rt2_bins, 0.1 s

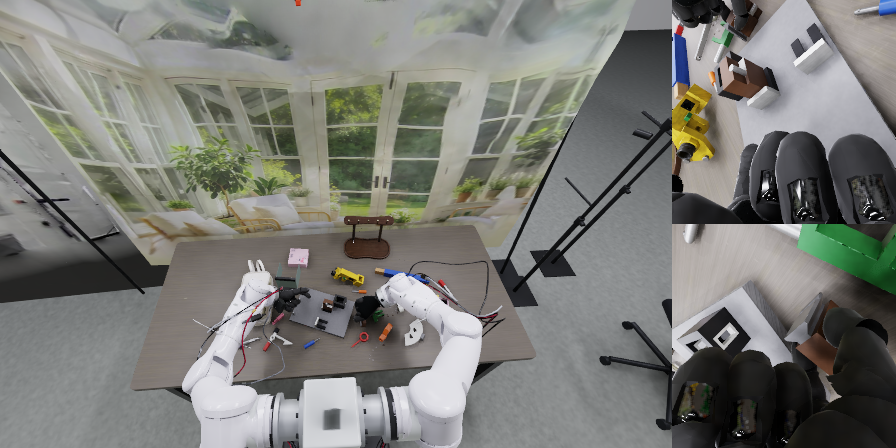R 428 -135 29, 0 1 -100, 2 -100 -1, 20, tips -15 -134 206, -4 -156 196, -10 -118 108, 4 -116 107, 15 -113 96. L 475 93 102, -8 -100 -2, 27 0 -96, 75, tips -49 114 200, -29 199 196, -8 128 111, 4 125 96, 20 119 86. Camera -103 -8 1268, 65 -3 -76, -5 -100 -1

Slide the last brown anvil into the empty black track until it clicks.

0 127 128 138 129 128 127 255 128 128 128 128 128 128 128 128 128 128 128 128 128 128 128 123 127 131 132 115 122 102 133 132 128 132 122 127 128 128 128 128 128 128 128 128 128
